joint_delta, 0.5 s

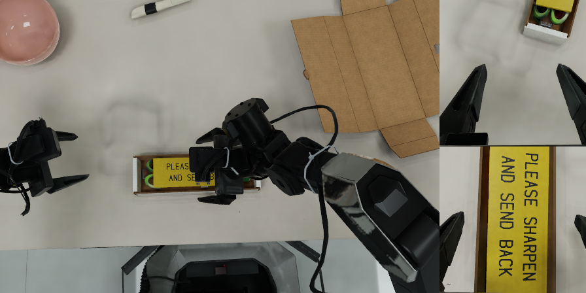R joints 38 127 -76 2 25 -46, 324 27 48, 3 68 -73, 100 -3 1, 99. L joints 5 108 -67 29 -46 76, 349 245 126, 18 -69 -71, -97 -26 1, 66. Camera 202 5 909, 19 -1 -98, -7 -100 0

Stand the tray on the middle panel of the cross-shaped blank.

R498521514475500500451 L500500500500500500501
